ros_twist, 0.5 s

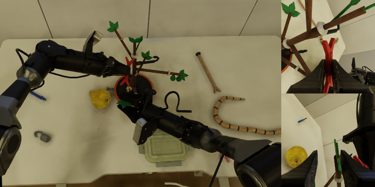R 361 35 179, 49 87 -10, 41 -12 90, 35. L 435 32 234, 10 -90 -42, -40 -42 81, 10. Camera -2 0 855, 50 -2 -86, 1 -100 3

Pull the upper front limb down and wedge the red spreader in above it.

right_twist: {linear: {x: 0.000, y: -0.001, z: 0.001}, angular: {x: 0.00, y: -0.01, z: 0.00}}
right_gripper: {position: 0.036}
left_twist: {linear: {x: -0.001, y: -0.010, z: -0.002}, angular: {x: 0.00, y: 0.00, z: 0.00}}
left_gripper: {position: 0.000}
